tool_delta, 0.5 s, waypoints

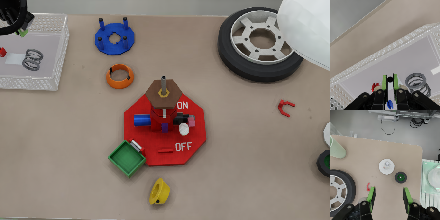R 329 522 383, 50 87 -1, 8 -6 -100, 51. L -394 797 670, -1 100 -2, 87 0 -49, 10. Camera 861, -1 88 47, 100 1 0

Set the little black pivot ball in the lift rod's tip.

R500494630507453476501 L489599440500499500490
